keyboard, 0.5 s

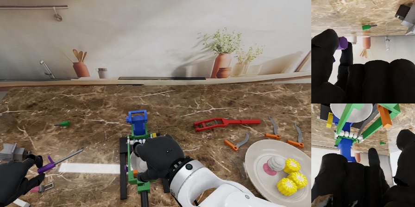R -34 451 205, -71 70 -3, 12 8 -99, 41, tips -4 -122 203, 10 -171 195, -25 -133 94, -8 -135 88, 8 -125 80. L -332 518 220, 52 65 55, -49 -30 82, 13, tips -1 138 196, 5 154 185, -23 131 94, -13 128 84, 4 124 76. Camera 625, 0 73 69, 100 0 0

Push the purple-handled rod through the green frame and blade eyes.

R> z2 L> d65 r3 s20 i11 e15 j5 x13
